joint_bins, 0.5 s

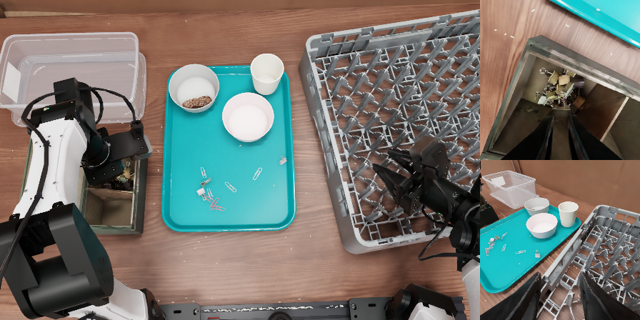R joints -21 53 30 -22 -55 -37, 272 -206 204, 69 60 -40, 65 -76 -2, 39. L joints 13 102 73 -61 -1 81, 307 330 99, -2 1 -100, -92 -40 2, 16. Camera 61 61 906, 30 0 -95, -3 -100 -1

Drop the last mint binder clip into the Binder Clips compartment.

128 128 128 128 128 128 109 128 128 128 129 128 128 71
